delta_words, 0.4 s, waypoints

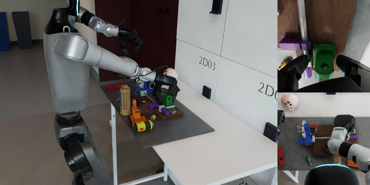R 122 466 974, 10 98 -17, 89 -1 45, 47, tips -17 56 129, -18 112 126, -50 44 59. L -32 315 1206, 16 99 1, 98 -16 12, 35, tips 10 61 124, 12 104 130, 46 41 54. Camera 514, 0 40 92, 100 -1 0

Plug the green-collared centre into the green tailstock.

R right 2 up 90 near 59 tipaway 1 ccw 4 tipleft 7 open 7i500500500m500500500 L left 18 down 75 near 54 tipnear 6 cw 25 tipleft 7 open 5t500500500i500500500m500500500
